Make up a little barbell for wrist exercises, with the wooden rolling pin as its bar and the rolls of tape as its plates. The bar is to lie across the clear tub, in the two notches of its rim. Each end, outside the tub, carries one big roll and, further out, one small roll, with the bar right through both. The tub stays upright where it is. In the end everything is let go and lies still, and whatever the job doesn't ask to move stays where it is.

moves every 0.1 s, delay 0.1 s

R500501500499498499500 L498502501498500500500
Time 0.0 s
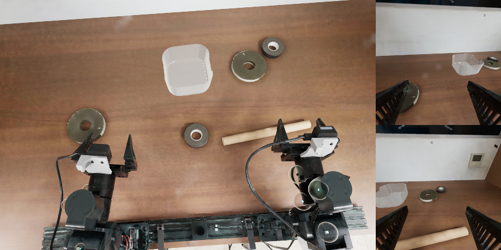C571 R567652305497509600600503503093 L450654296506512599600499494093

R500502501498497497500 L496503502496500500500
R498504502496492494500 L491506505490500500500
R495505502494487492500 L488505507487500500500
R492504502492482489500 L486501509484501500500
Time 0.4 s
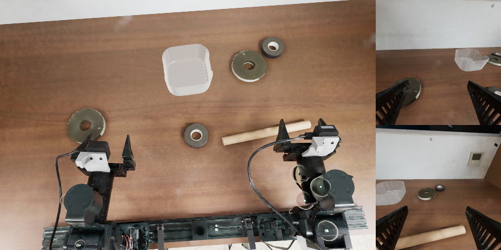C571 R570655306497515599600499503093 L446660297502525597600498499093

R486499502493476487500 L486498511483503501500
R483494503494473486500 L485500512482504501500
R482492503495471485500 L485500513482505501500
R482491503496470484500 L485500514482505502493
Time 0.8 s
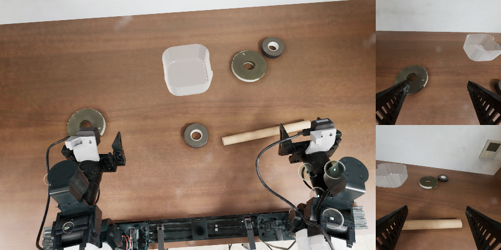C571 R570660307485529594598491518093 L440664299500547589600496502093

R484490503496470484500 L484499515482504502493
R486492503497471483494 L481499516482504503493
R489491504498472483494 L478499517483503503500
R491492505499473483494 L477499517483502503495
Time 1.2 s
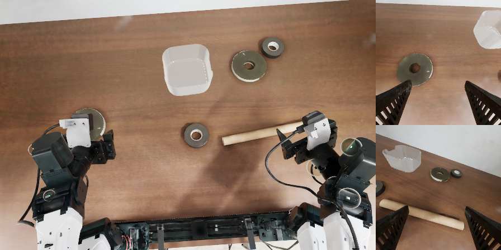C571 R567663307467545583589484544089 L434669302502570571600494502084

R494492506499474483500 L476501517482502503500
R496493507500474483500 L473500518483501504494
R498493509500475482500 L470502518482500505500
R498494510500475483495 L469503517481500505495
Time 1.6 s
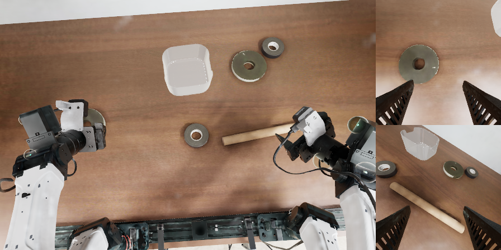C571 R566666307455562565570480568085 L428674306505588547600493503076

R499496510499475483495 L468504517481500505500
R499497510499475482495 L468505517481500505500
R500499510499476482500 L468506517481500505500
R501500510498476482495 L468507516481500505500
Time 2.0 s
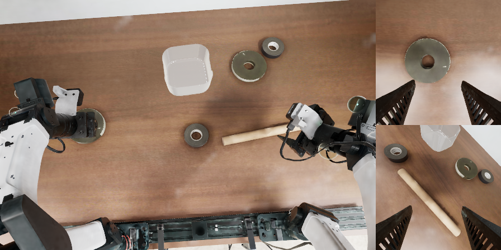C571 R565667308451572549552479583079 L422677309505597525600494505073

R502502509497477483500 L468507516482499505500
R503500509500483487500 L475503512489499505500
R503501509499483487500 L477502511492500504500
R501501508496482487500 L479501509491500503500
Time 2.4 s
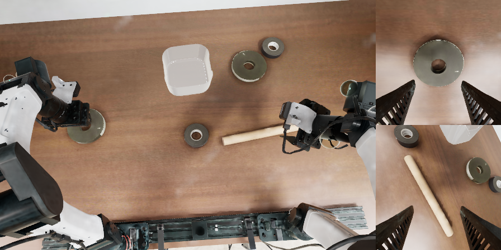C571 R565669309453582534531479593075 L415681313504600505600496506073

R501500509498486490500 L482501508494500503500
R502501509498485489500 L487501506497500503500
R501502507495483488500 L491498503
R501505509494480486495 L491497504
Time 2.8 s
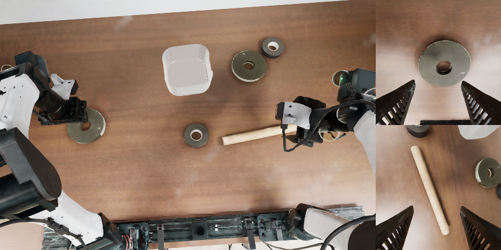C571 R565671310459589519511485598075 L412681314502600498600498506073

R502506510494479485495 L492498503
R503503508497485489500 L493499503
R503503509497485489500 L494499502
R503503507495484488500 L496499501
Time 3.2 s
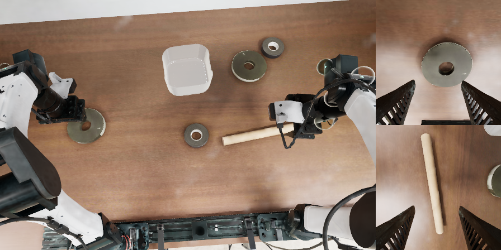C571 R565673311467594506494492599070 L411681315501600498600499507073

R501504509494484488500 L498499501
R502505508495485489500
R502502507498490493500
R502500506500494496500
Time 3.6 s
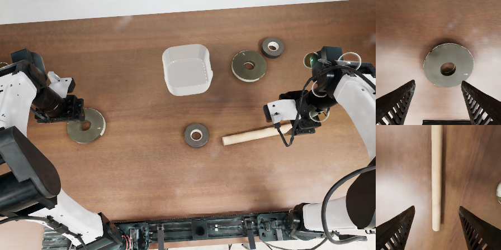C571 R565675311477597495480500598070 L410681315501600498600499506073

R501498505501497498500
R499498505
R499498505
R498498505
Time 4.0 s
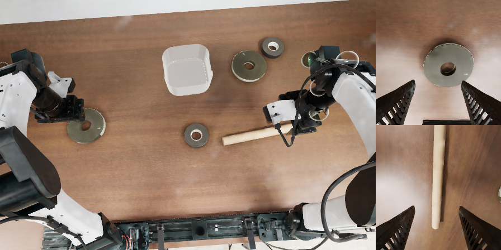C571 R565675312480598494477501597070 L410681315501600498600499506073

R498498504
R498499502
hold
hold
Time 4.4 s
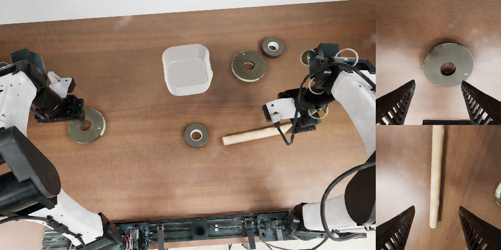C571 R565674313480598495476501597070 L410681315501600498600499506073

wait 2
R499502499 L498503499
R498504497 L497505498
R496510492499502500490 L494510495500500500495
R494515488499503500490 L492515493500500499495
R494522484498504500491 L493523491
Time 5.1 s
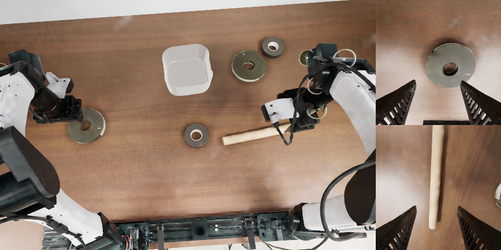C571 R564676312480598494475501597061 L408682315500600500600500507069

R495523484499505500495 L496529488498501498500
R497523487499504500500 L501531489497502498500
R499522490500504500500 L503530491497502499500
R500523492500503500500 L505528494498501499500
